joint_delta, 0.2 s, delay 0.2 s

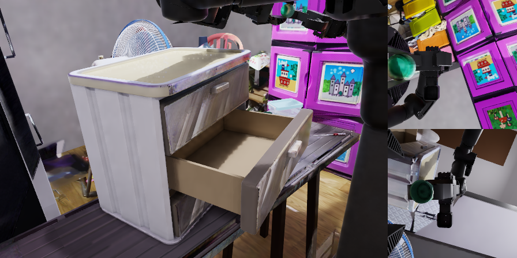R joints 76 -102 -44 -114 -60 -53 31, 358 -125 415, 14 98 15, 93 -18 32, 87. L joints 88 128 91 -113 153 35 -4, 359 -79 441, -8 -98 -16, -36 -12 93, 38. Camera -162 733 457, 72 -57 -40, -64 -77 -7

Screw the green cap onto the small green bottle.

R561512532459619538318501 L500500500500500500500490
